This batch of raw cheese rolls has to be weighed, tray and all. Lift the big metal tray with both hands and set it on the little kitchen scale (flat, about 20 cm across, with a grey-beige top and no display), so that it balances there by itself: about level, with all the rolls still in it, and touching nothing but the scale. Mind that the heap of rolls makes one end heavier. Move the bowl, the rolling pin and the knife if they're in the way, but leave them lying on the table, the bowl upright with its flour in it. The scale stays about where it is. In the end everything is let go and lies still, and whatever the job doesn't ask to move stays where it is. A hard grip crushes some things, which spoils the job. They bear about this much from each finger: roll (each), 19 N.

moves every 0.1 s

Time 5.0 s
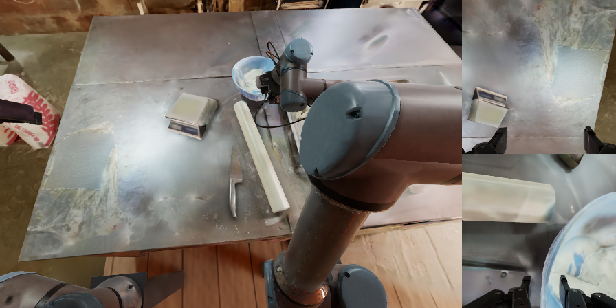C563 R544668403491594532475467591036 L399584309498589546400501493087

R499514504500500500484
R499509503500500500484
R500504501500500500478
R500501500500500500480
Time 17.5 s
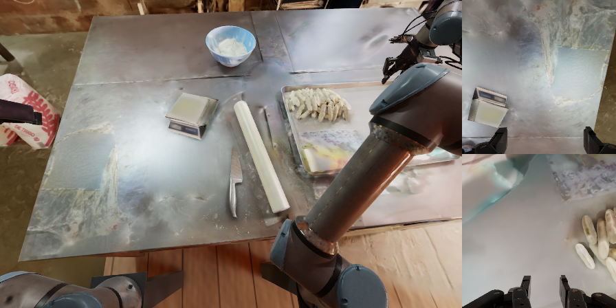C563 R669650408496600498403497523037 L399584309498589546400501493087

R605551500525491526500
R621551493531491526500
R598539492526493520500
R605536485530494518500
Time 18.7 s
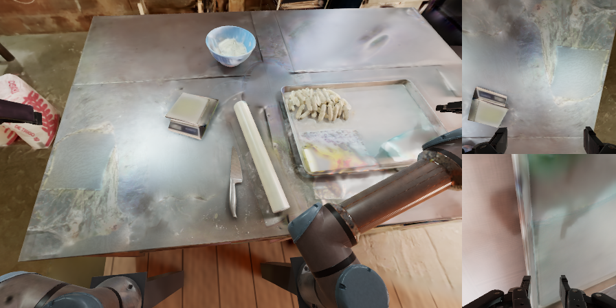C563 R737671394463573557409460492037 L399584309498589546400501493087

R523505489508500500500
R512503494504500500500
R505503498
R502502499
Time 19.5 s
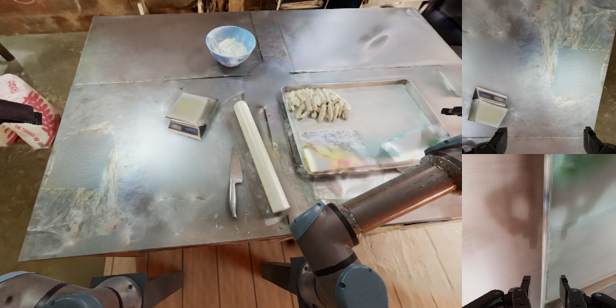C563 R741672392463570561409461490037 L399584309498589546400501493087

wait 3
L503501504
L513503515498500498500
L529508531496499496500
L550514550493499494500
L574523567491498493500
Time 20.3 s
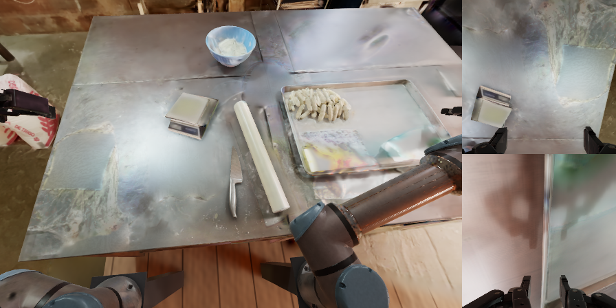C563 R741672392463570561409461490037 L405586315500590543400503492087

L600534581488497492500
L584530566490497494500
L603542570488497494500
L623555570487496494500
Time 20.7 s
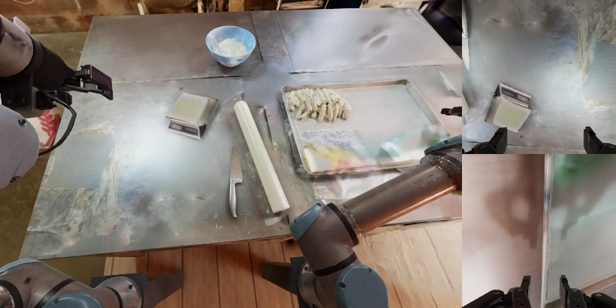C563 R741672392463570561409461490037 L427594332504594535401508489087

L602547554489497495500
L625563554487496496500
L594549537490497497500
L618567536488496498500
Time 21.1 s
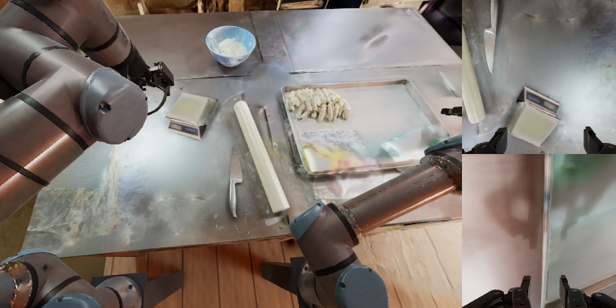C563 R741672392463570561409461490037 L453607345507597525402510486087

L591553525491497499500
L616573522489495499500
L589557514492496500500
L612577509489495501500
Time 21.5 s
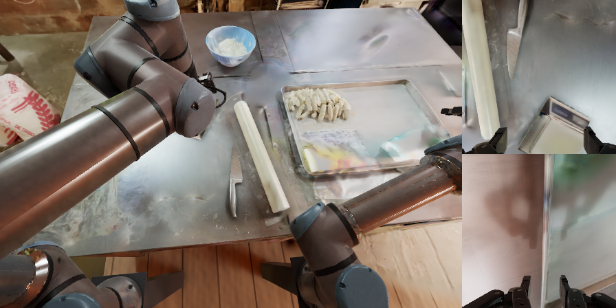C563 R741672392463570561409461490037 L478622351506598517402510481087

L586560504492497501500
L605579497490496502500
L579561496493497501500
L593577488492496502500
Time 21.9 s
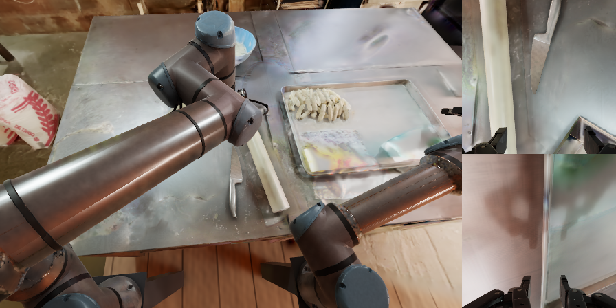C563 R741672392463570561409461490037 L501638351505599510403507478087

L598587481491495503500
L579571483493496503500
L578574478493496503500
L567567477494497503500
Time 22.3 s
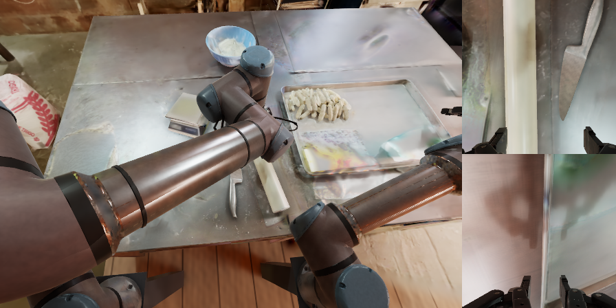C563 R741672392463570561409461490037 L521657347502600504404503474087

L554555480495497503500
L538539485497498502500
L523524490
L513513495
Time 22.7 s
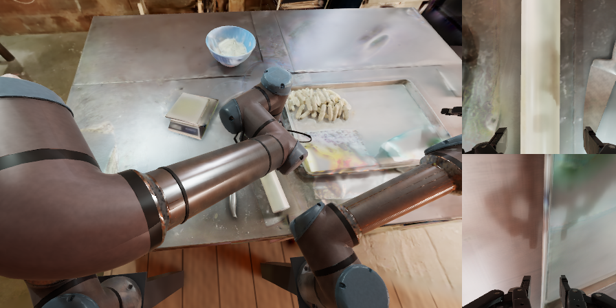C563 R741672392463570561409461490037 L531667343500600501404500472087

L507506497
L504503499
L502502499
hold
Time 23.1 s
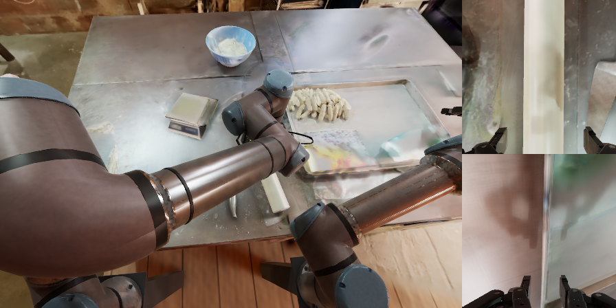C563 R741672392463570561409461490037 L532668343500600500404500472087

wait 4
L499506500
L499512500
L499518500
L499522500
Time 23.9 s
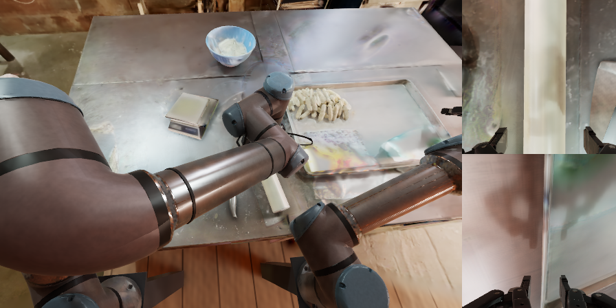C563 R741672392463570561409461490037 L533671343500600500404500472087

L499524500
L500524500
L500525500
L500525500
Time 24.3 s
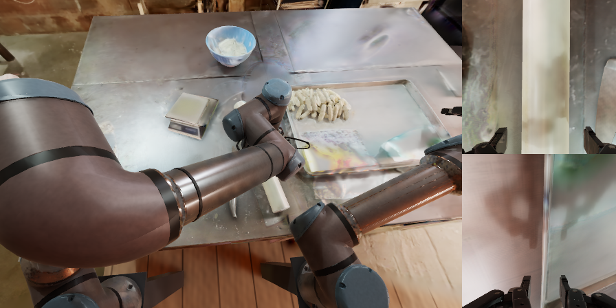C563 R741672392463570561409461490037 L533676343500600500404500472087

L499523500500500500492
L499522500500500500492
L499515500500500500484
L499510500500500500484
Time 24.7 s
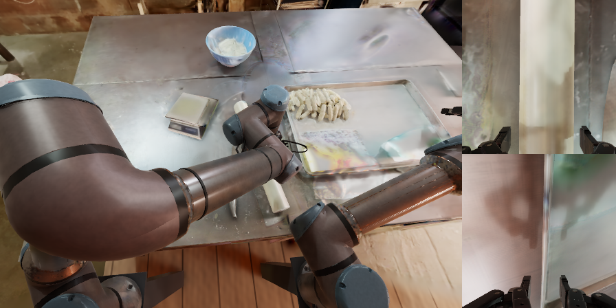C563 R741672392463570561409461490037 L533681343500600501404501472080

L499504500499500500483
L499501500499500501485
L499498500499500501483
L499496500500500501485
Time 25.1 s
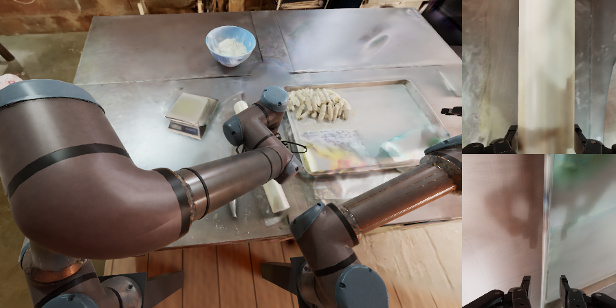C563 R741672392463570561409461490037 L533682342500600500404500472064

L500494501500500500460
L500493501500500500460
L500488501500500500460
L500483501501500500460
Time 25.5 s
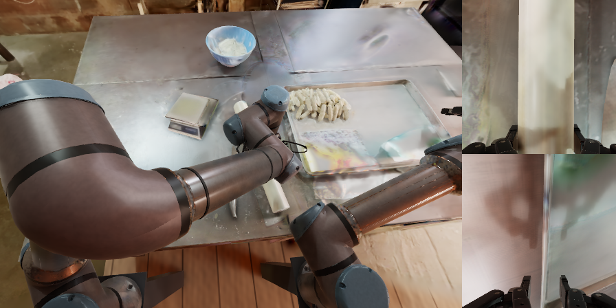C563 R741672392463570561409461490037 L532681342499600499404499472062

L500464501501500499460
L500448501
L501453501
L501463501
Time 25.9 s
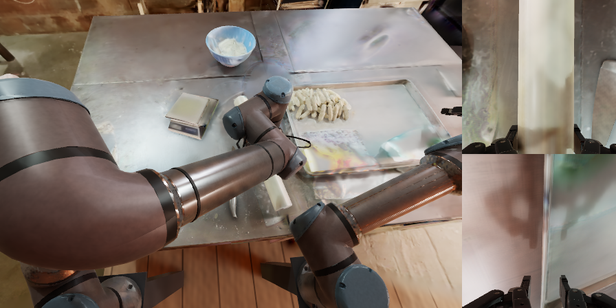C563 R741672392463570561409461490037 L532672342500600500404500472062

L501476501
L500486501
L500491501
L500495501
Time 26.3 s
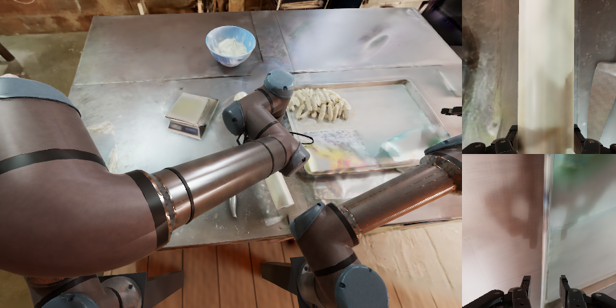C563 R741672392463570561409461490037 L532668342500600500404500472062

L500497501
hold
hold
L500502501
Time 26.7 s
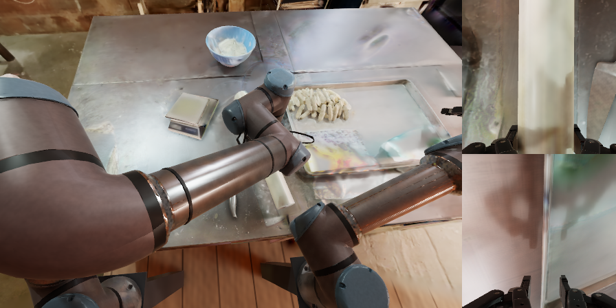C563 R741672392463570561409461490037 L533667343500600500404500472062

L500502500
L500502500
L500502500
L500502500
L500502500
L500502500
L500502500
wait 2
